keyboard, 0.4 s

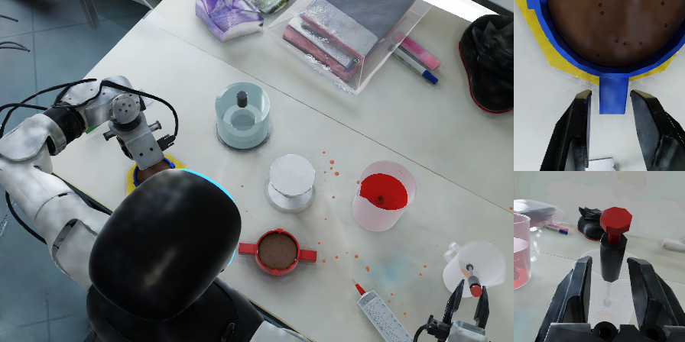R 332 812 204, 37 -14 92, 91 -13 -39, 25. L -224 901 496, 3 100 -5, -86 0 -52, 26. Camera 927, 0 89 45, 100 0 0

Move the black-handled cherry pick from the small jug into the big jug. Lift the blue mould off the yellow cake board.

R> x25 L> a2 w2 x26
